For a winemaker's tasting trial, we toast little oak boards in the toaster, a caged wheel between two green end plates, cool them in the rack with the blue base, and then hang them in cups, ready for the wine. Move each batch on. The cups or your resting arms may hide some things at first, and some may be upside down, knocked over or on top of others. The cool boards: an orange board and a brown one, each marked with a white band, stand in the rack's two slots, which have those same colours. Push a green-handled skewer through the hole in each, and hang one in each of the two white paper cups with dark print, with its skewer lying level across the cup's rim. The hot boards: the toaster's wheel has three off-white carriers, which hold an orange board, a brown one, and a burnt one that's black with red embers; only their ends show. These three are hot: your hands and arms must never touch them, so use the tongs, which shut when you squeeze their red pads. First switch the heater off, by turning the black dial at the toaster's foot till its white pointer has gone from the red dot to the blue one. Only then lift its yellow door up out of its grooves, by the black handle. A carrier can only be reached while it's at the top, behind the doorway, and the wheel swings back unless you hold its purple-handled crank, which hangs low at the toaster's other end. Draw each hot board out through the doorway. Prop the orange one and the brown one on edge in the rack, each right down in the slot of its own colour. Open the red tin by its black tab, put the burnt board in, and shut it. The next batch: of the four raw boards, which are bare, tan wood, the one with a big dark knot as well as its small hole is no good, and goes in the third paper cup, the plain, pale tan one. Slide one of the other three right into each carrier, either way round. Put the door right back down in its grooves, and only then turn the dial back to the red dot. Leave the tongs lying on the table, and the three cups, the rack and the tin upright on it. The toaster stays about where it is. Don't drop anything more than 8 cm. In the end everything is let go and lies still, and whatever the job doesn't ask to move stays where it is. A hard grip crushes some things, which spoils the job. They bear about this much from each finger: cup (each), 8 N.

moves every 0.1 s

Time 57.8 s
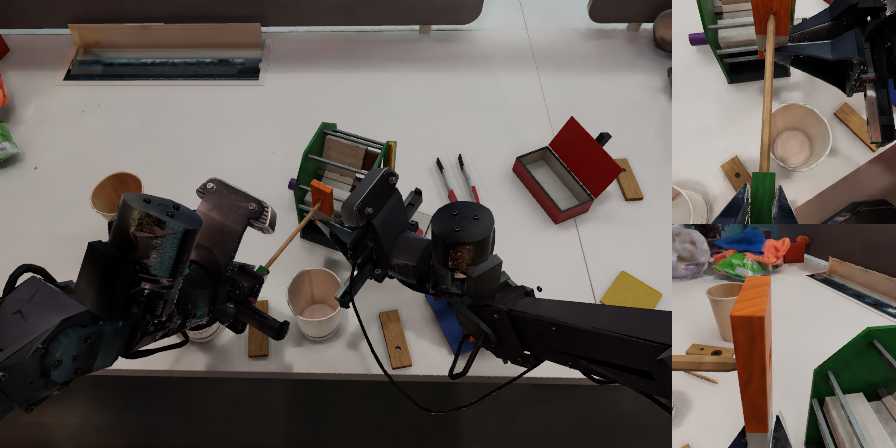C555 R492644350418517555556501583008 L476631325539571558583500444011

R498499497 L504498507
R498499498 L503498505
L501498502
hold
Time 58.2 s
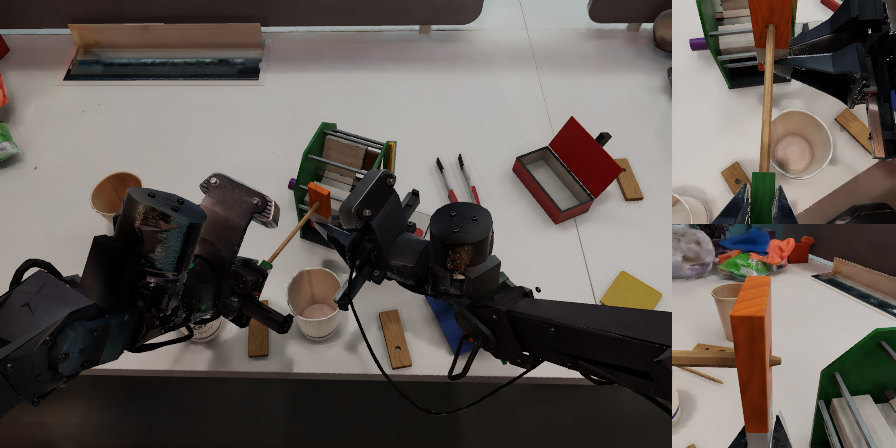C555 R491644349417517554555501584008 L477631326539571559583500445011

hold
hold
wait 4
L503500504
L506500509
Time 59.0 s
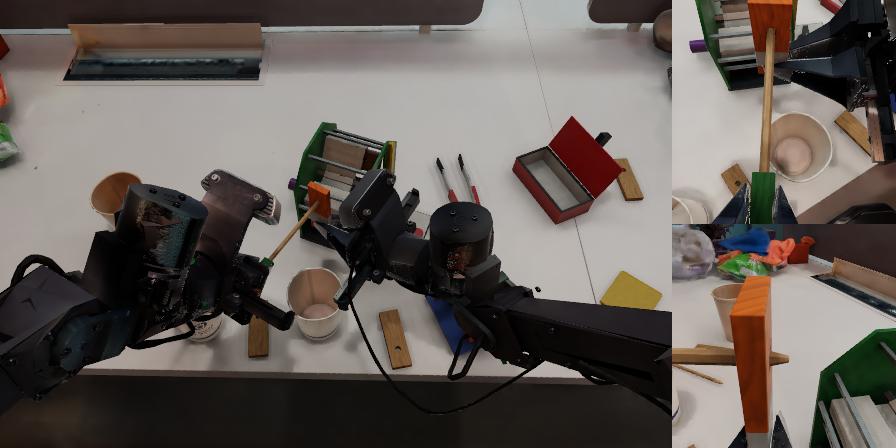C555 R491644349417517554555501584008 L477630326539571559583500445011

L508500513
L509499514
L506499510
L505499508
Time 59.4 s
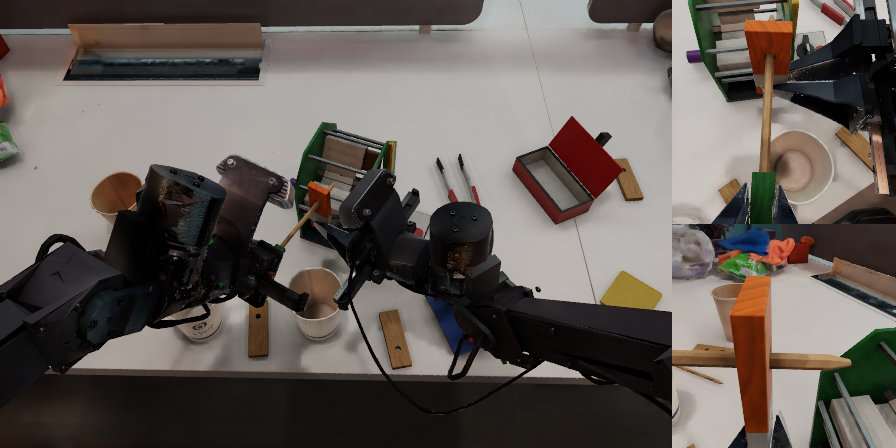C555 R491644350417517554555501584008 L480631331539571558583499445011

L505499508
L505500509
L504499507
L504499507
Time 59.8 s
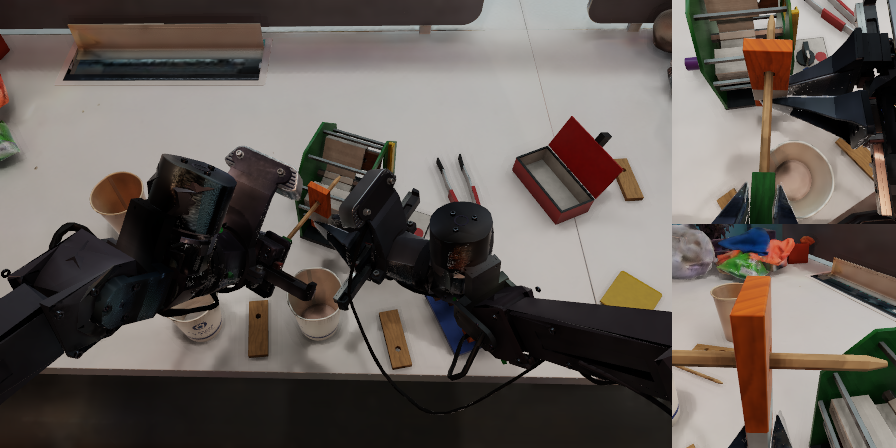C555 R492644350417517554555501584008 L482631334539571558583499445011

L504499507
L504499508
L503499506
L502499503
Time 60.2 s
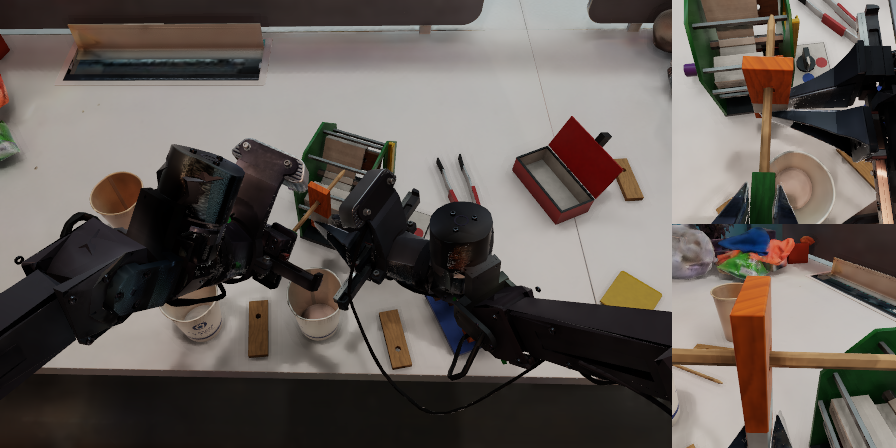C555 R492644350417517554555501584008 L483631336539571558583499445011

hold
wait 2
R500500500500500500528
R500500500500500500528
R500500500500500500521
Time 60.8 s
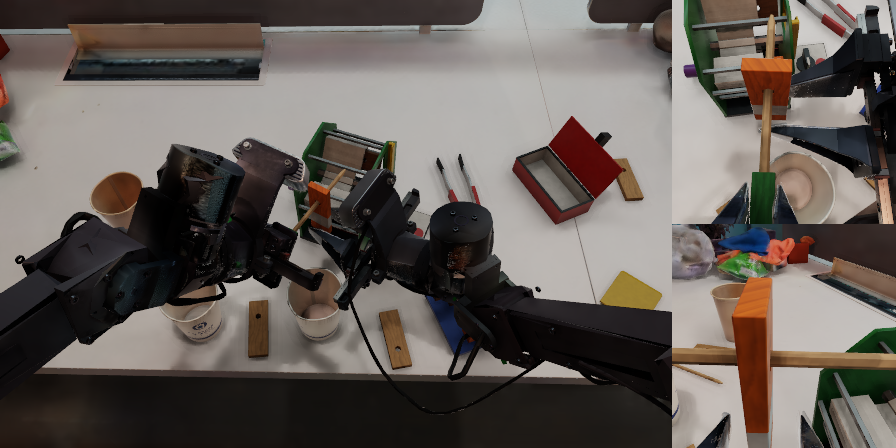C555 R492644350417517554555501584032 L484631336539571558583499445011

hold
hold
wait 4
R507499496
R513498492
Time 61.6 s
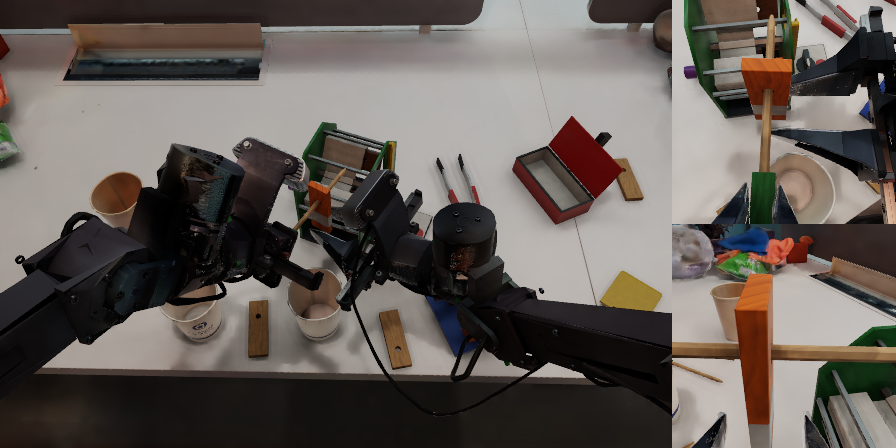C555 R493644349418517554555501583034 L484631336539571558583499445011

R523496486500501499500
R529495481499501499500
R525496483
R526499485497504498500
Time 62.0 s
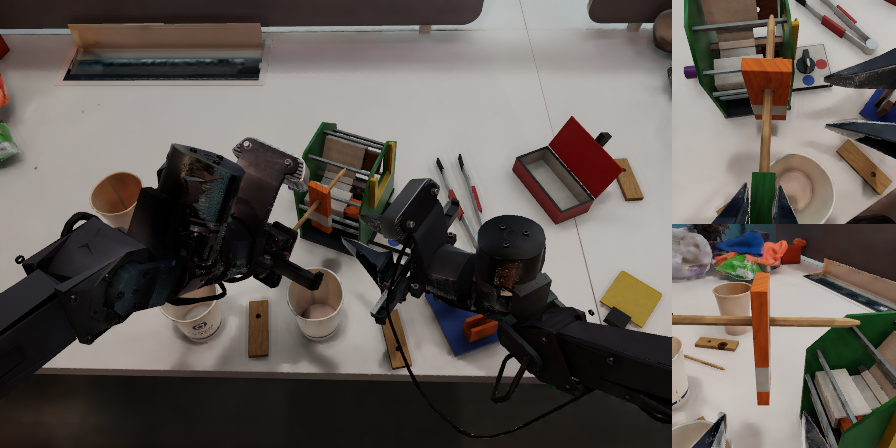C555 R502640344419516556557501582034 L484631336539571558583499445011

R530500483496508497500
R533498484495510497500
R534499486494511496500 L501502497500497500490
R535501485493512496500 L503503494500494500490
